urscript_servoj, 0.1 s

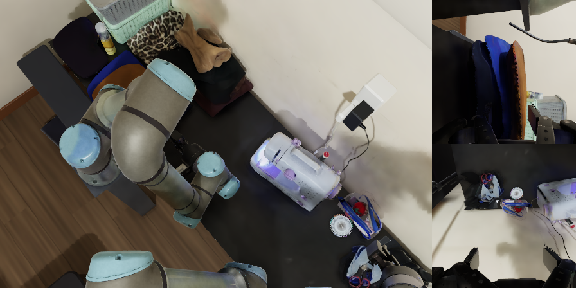R joints 45 -128 111 -96 -70 -41, 374 -403 522, 49 0 -87, -2 100 -1, 88. L joints 21 -56 127 -87 -74 -85, 244 295 87, -8 97 -24, -2 24 97, 52. Camera 71 -167 1397, 20 23 -95, 76 -65 0
servoj([0.7855, -2.2278, 1.9336, -1.6693, -1.2197, -0.7199]) # right
rq_move(0) # right
servoj([0.3722, -0.9786, 2.2214, -1.5136, -1.2940, -1.4802]) # left
rq_move(103) # left

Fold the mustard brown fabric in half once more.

servoj([0.3884, -0.9711, 2.2729, -1.5557, -1.2742, -1.4844]) # left
rq_move(101) # left
